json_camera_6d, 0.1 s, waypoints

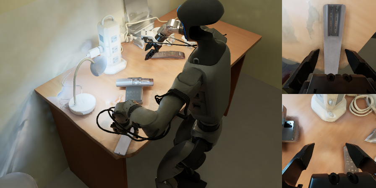R 27 -207 1424, -58 60 56, 2 -67 74, 80. L -58 163 1114, 7 61 79, 96 17 -22, 68. Camera 898, 0 -73 -68
{"right": {"position": [0.027, -0.207, 1.424], "rotation": [-0.817, -0.439, -0.375, 0.020, -0.671, 0.741], "gripper": 0.080}, "left": {"position": [-0.058, 0.163, 1.114], "rotation": [0.267, -0.777, 0.571, 0.961, 0.171, -0.218], "gripper": 0.068}}

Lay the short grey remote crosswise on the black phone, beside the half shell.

{"right": {"position": [0.084, -0.249, 1.475], "rotation": [-0.826, -0.432, -0.363, 0.029, -0.676, 0.737], "gripper": 0.082}, "left": {"position": [-0.058, 0.164, 1.115], "rotation": [0.269, -0.774, 0.573, 0.961, 0.176, -0.212], "gripper": 0.029}}
